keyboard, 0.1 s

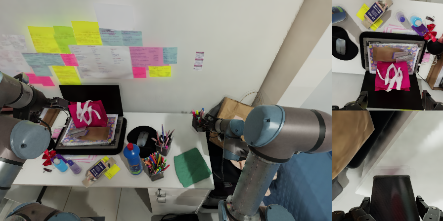R 244 872 661, -36 71 60, -86 0 -51, 77. L -426 514 458, -3 87 50, -100 1 -8, 88. Camera 947, 2 75 66, 100 -2 0

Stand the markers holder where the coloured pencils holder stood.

R> a8 f3 w12 i1 e3 x40
